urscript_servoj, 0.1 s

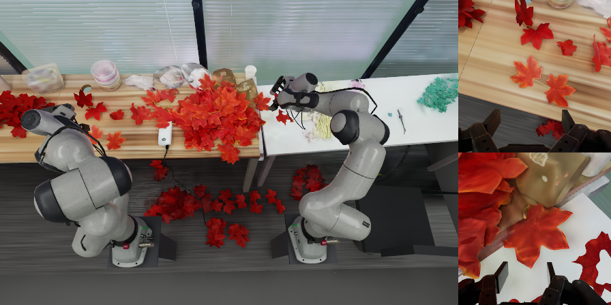R joints -25 47 32 -102 -5 156 -58, 708 -309 50, 22 35 -91, 85 -53 0, 58. L joints 69 -25 -41 -153 -42 149 47, 420 658 248, 37 10 -92, 26 -97 0, 87. Camera -175 -14 1323, 41 -3 -91, -2 -100 2
servoj([-0.4382, 0.8234, 0.5658, -1.7886, -0.0902, 2.7292, -1.0088]) # right
rq_move(86) # right
servoj([1.2056, -0.4355, -0.7088, -2.6664, -0.7311, 2.5926, 0.8118]) # left
rq_move(2) # left

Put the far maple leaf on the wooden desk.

servoj([-0.4255, 0.8348, 0.5581, -1.7818, -0.0938, 2.7353, -1.0012]) # right
rq_move(0) # left
